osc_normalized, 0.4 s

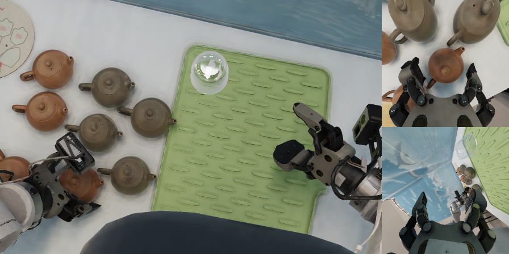R 399 -94 181, 50 83 -24, -47 3 -88, 98. L 244 253 20, 40 -29 -87, -60 -80 0, 103. Camera 179 18 1012, 22 5 -97, 22 -98 0

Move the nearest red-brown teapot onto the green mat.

[0.000, 0.000, 0.000, 0.000, 0.000, 0.000, -0.63, 0.002, 0.001, -0.001, 0.000, 0.000, 0.000, -0.66]
